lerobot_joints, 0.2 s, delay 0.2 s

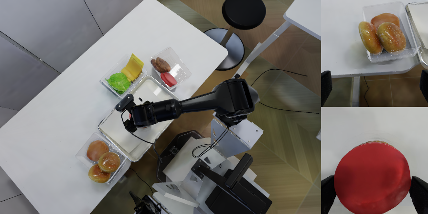R joints 52 109 -94 -12 69 57, 288 24 104, 25 1 -97, -2 -100 -2, 82. L joints -6 -1 -27 5 69 -6, 94 293 155, 80 4 -60, 0 -100 -7, 100. Camera 143 42 745, 16 -17 -97, -73 -68 0
{"right_j1.pos": 52.0, "right_j2.pos": 109.1, "right_j3.pos": -94.1, "right_j4.pos": -11.6, "right_j5.pos": 68.9, "right_j6.pos": 56.6, "right_grip.pos": 83, "left_j1.pos": -5.9, "left_j2.pos": -1.1, "left_j3.pos": -27.1, "left_j4.pos": 5.2, "left_j5.pos": 69.2, "left_j6.pos": -5.6, "left_grip.pos": 100}

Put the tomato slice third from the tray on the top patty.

{"right_j1.pos": 52.5, "right_j2.pos": 110.2, "right_j3.pos": -93.8, "right_j4.pos": -12.3, "right_j5.pos": 69.0, "right_j6.pos": 49.2, "right_grip.pos": 79, "left_j1.pos": -5.9, "left_j2.pos": -1.1, "left_j3.pos": -27.1, "left_j4.pos": 5.2, "left_j5.pos": 69.2, "left_j6.pos": -5.6, "left_grip.pos": 100}
